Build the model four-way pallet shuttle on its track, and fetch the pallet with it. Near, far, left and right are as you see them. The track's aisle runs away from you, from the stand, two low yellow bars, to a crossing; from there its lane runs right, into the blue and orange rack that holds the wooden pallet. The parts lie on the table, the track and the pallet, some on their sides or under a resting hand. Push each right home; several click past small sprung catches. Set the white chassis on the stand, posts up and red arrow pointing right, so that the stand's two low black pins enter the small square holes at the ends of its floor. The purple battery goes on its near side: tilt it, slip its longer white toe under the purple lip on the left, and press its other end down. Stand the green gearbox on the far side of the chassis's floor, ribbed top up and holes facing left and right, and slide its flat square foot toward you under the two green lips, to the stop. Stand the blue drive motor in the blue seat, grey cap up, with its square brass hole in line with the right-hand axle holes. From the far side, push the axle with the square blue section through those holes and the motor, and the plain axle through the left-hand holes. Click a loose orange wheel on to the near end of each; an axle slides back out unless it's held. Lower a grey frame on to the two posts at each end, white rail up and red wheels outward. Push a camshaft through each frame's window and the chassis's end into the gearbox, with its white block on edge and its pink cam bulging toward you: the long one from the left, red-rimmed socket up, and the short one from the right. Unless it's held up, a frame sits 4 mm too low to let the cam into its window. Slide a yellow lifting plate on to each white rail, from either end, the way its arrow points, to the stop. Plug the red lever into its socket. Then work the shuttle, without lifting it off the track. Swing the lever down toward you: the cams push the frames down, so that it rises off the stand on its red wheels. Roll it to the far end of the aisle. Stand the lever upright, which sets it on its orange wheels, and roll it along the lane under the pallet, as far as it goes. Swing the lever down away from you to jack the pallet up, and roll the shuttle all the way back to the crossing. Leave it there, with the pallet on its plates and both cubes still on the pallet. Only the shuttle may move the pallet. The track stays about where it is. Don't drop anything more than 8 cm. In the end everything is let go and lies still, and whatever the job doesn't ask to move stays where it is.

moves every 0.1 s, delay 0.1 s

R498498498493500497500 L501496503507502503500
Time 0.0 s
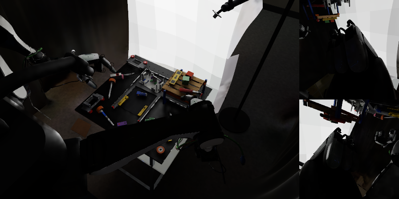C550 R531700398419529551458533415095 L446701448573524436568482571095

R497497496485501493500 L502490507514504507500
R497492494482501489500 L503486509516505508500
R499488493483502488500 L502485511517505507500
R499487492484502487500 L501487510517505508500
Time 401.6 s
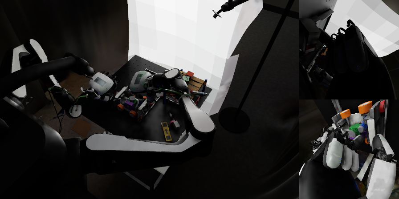C550 R495706420485596476584500446022 L455719443567572516544443569017

L500502498
L500501498
L501501498
L501501498
L500501498
hold
L501501498
L501501498496500502490
L501500499494500504490
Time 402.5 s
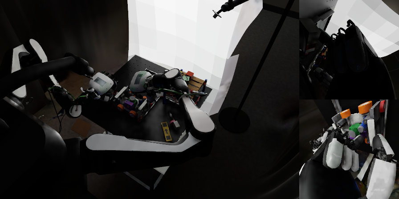C550 R495706420485596476584500446022 L455719443566573515545445571017

L501500499493500505490
L500500499493500505490
L500500499493500505490
L500500499493501505490
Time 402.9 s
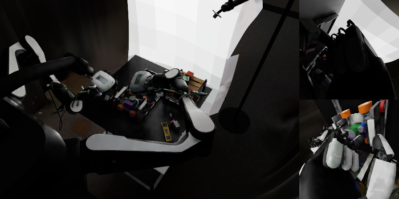C550 R495706420485596476584500446022 L455719443561579508548455575017

L500500500493500505490
L500500500493500505490
L500500500493500505490
L499500500493500505490
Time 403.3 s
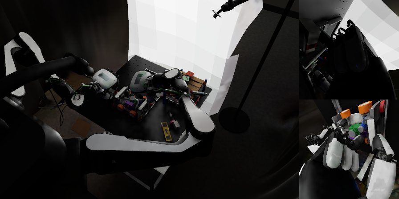C550 R495706420485596476584500446022 L455719443556583501551465579017

L499500500492500505490
L499500500492500505490
L499500500491499506490
L498500500489499508490
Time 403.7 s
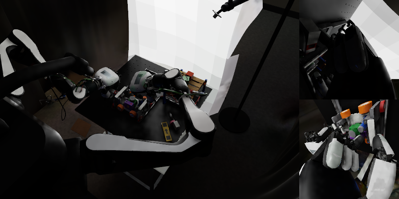C550 R495706420485596476584500446022 L455719443550586492553477581017

L498500500489499507490
L498500501489499506490
L497500501491498505490
L497500501493498504490
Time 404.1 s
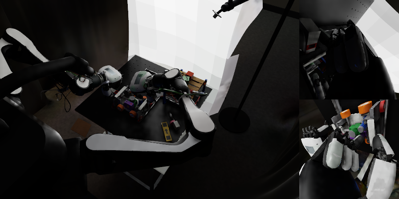C550 R495706420485596476584500446022 L456718442542588480556492583017

L496501502496498503490
L496501503498498502490
L496501503499498501490
L496501503
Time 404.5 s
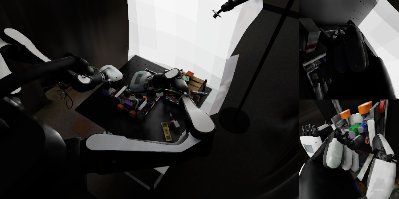C550 R495706420485596476584500446022 L456718442540589478556495583017

L496501502499497501490
L496501502499497501490
L496501502
L496501502
L496501502
L496501502
L496501503
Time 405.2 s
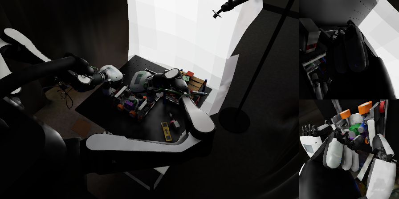C550 R495706420485596476584500446022 L456718442540589478556496583017

L496501503
L497501503
L497501503
L497501503
L497501503
L497501503
L497501503
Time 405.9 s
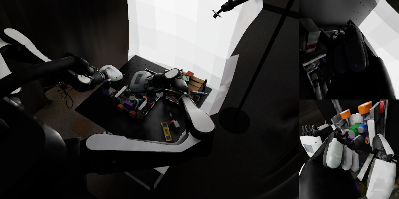C550 R495706420485596476584500446022 L456718442540589477555496583017

L497501502
L497501502
L498500502
L498500502
L497500502
L497500502
L498501502
L498500502500500501519
L497500502500500501519
L497500502500499500515
L496499505501498501509
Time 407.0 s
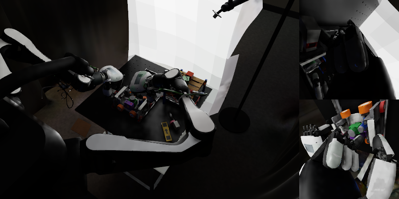C550 R495706420485596476584500446023 L457719441541588475556498583024

L495499507502499501507
L495499507502499501506
L495499508503498501505
L495498508503498501500
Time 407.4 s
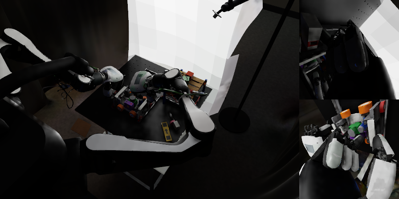C550 R495706420485596476584500446023 L457719440541587474556498583026

L495498508503498501500
L495499508502498501500
L495499508502498502500
L494499508503498502500
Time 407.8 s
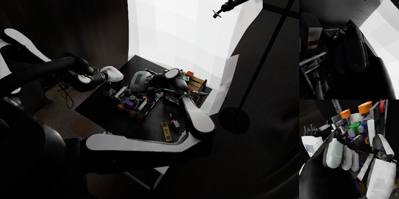C550 R495706420485596476584500446023 L457719440541588474556498583026

L494499508503498501500
L495499508
L495498508
L494499508
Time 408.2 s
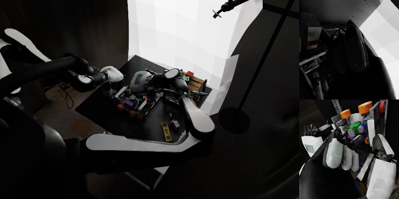C550 R495706420485596476584500446023 L457719440541587475556498583026

L494499508
L494499508
L494499509502499501500
L495498509
L495498507
L496499506
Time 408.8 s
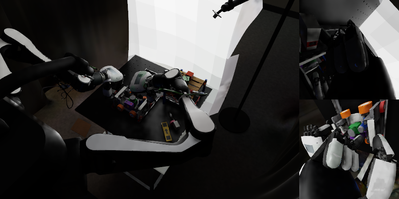C550 R495706420485596476584500446023 L457719441541588475556498583026

L496499506
L497499506
L497499506
L496499506
L496499506
L497499506
L496499506
R505499497500507502505 L495491507
R509499493501515504505 L493484508
R513500490501519505506 L492479509
R516500489500520505506 L490478509
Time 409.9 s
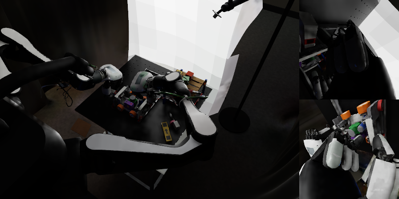C550 R496706418477595480576504435023 L456715441540588475556498583026

R516501489500521505508 L492486508
R516501489501521505507 L494494507
R515501488500520505508 L496498505
R515501488500520506507 L496499504
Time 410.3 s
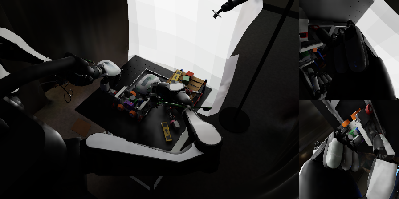C550 R500706415466593488556510418026 L455711442541588475556497583026

R514501489500520505508 L496499505
R512502488499520507507 L496499505
R510502489499517506507 L496499505
R508503489498516507506 L496500505
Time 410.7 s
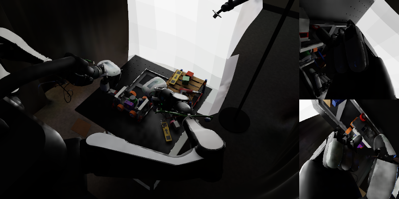C550 R505706412459591499534515407030 L455711442541588475556497583026

R507502491499515506507 L496500505
R506502491498514506506 L497499505
R505502490498514507507 L497499505
R506502491499514506506 L496499505
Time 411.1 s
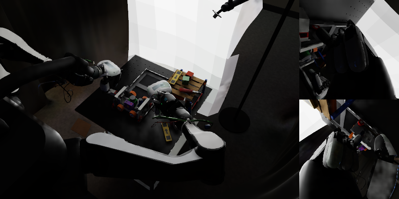C550 R509707409457590507518516403032 L455711442541588475556497583026

R506503490499516508507 L496500505
R505502490499517509507 L496499505
R507503490499519509508 L497499505
R508504490500520508507 L497499505
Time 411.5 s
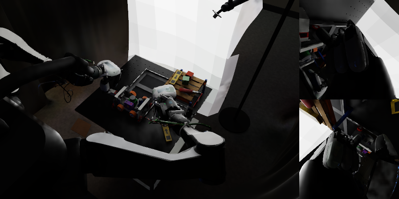C550 R512708406453586517495516401035 L455711442541588475556497583026

R509504489501520508508 L496500505
R509504489500520508507 L496500505
R511505490500520506508 L496499506
R510505490501520506507 L496499505
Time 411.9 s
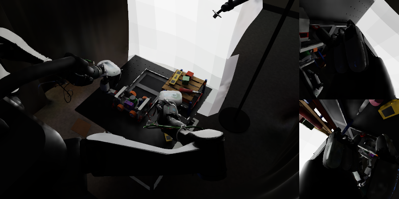C550 R516710402451582530468516407038 L455711442541588475556497583026

R509506490501519506506 L496499505
R509506490501519506505 L497499505
R509506491500519506505 L497499505
R508507491500518506505 L496499505
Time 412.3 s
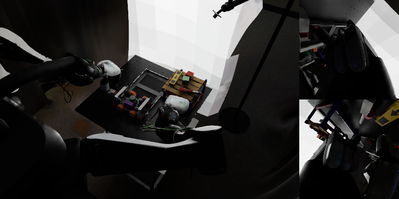C550 R521712398456578544443513419039 L455711442541588475556497583026

R507507491501518506505 L496499505
R508508490501519506505 L496500505
R508508491500519506505 L496500505
R508509491500518506500 L497499505
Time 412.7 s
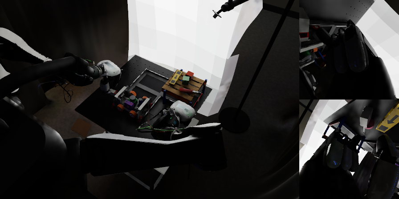C550 R525714394463574556423509437039 L455711442541588475556497583026

R506508492501517506500 L497499505
R505507493501515505500 L496499505
R504507494500512504500 L496499505
R501505497500506502500 L496499505
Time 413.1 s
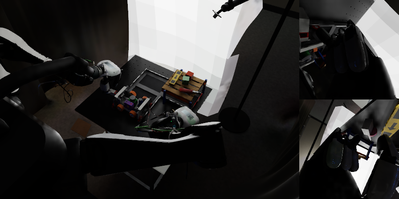C550 R528717391471572563411504454039 L455711442541588475556497583026

R500504498500505502500 L497500505
R502504497500507502500 L497500505
R504505497500508503500 L496499505
R504505497500508503500 L496499505
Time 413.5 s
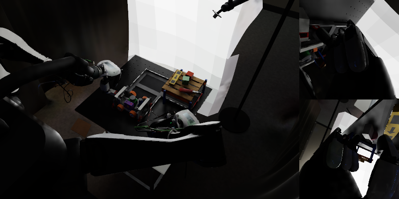C550 R529719390474571565408502462039 L455711442541588475556497583026

R503503498501507502500 L497499505
R500501500501503501500 L497499505
L496500505
L496500505
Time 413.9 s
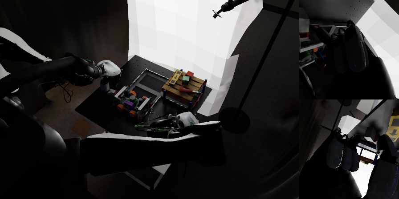C550 R530719389477571567406500467039 L455711442541588475556497583026

L496499505
L497499505
L497499505
L496499505
L496499505
L496499505
L497500505
L496500505
L497500504
L498499504
L498499504
L498499504
L497500504
L497500504
L498499504
L498499504
L497500504
L498500504
L497499504
L497499504
L498500504
L498500504
L498500504
R501502502500500500486 L498499504
R502503505500500500486 L498499503
R501503506500500500491 L497500503
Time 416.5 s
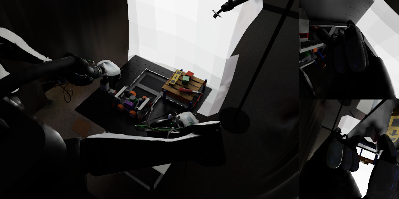C550 R531720390477570567405501467034 L454711442541588475556497583026

R500503506 L498500504
R500504506 L498499504
R500504505 L498499504
R500505505 L498500503
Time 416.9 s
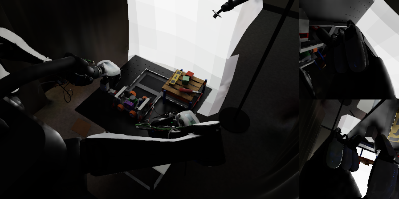C550 R531721392477570568405501468031 L454711442541588475556497583026

R499505506499499501500 L498500503
R499504505 L497500504
R498505505 L498499504
R498507504 L498499504
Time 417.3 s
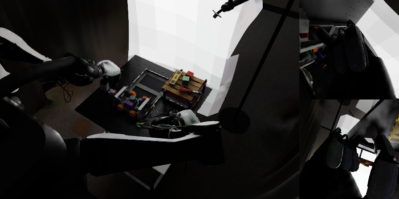C550 R531722394477570567406500467031 L454711442541588475556497583026

R497506503 L498500504
R497507502 L498500504
R499508501 L498500504
R499507500 L498499503
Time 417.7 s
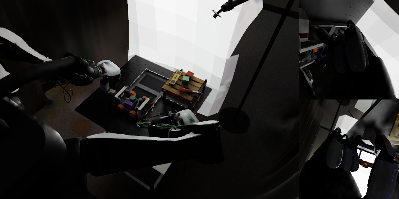C550 R531724396476570567406499467031 L454711442541588475556497583027

R499504500 L498499503
L498499504
L497500504
L498500504
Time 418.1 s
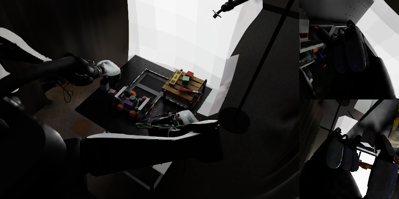C550 R530725396476570567406499467030 L454711442541588476556497583027

L498500504
L498499504
L498499503
L498500503
L498500504
L497500504
L498499504
L498499504
L498499504
L498500503
L498500503
L498500503
L498500503
L498500502
L499499502
L499499503
L499500503
L498500502
L498500502
L499500503
L498500503
R500500500500500499471 L499500502
R500500500500500500471 L499499502
R500500500500500500484 L499499502
R500500500500500500486 L498500503
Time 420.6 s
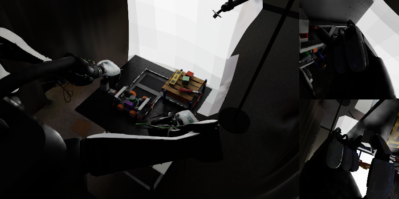C550 R530725396476570567406500467017 L454711442541588476556497583027

R500500500500500500486 L498500502
R500500500500499500486 L498500502
L499500503
L499500503
L499500502
